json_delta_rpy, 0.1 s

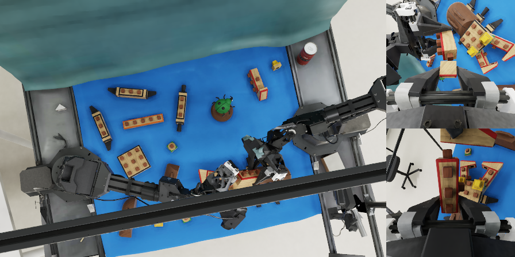R -141 -163 215, -54 50 -68, 84 31 -44, 31. L -133 -69 289, 25 -57 -78, -52 60 -60, 31. Camera -193 47 1399, 20 -3 -98, -18 -98 0

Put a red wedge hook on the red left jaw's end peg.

{"right": {"position": {"x": 0.0, "y": 0.2, "z": 0.4}, "grip": 0.00}, "left": {"position": {"x": 0.1, "y": -1.1, "z": -0.2}, "rotation": {"roll": 0.0, "pitch": 0.1, "yaw": -0.1}, "grip": 0.00}}
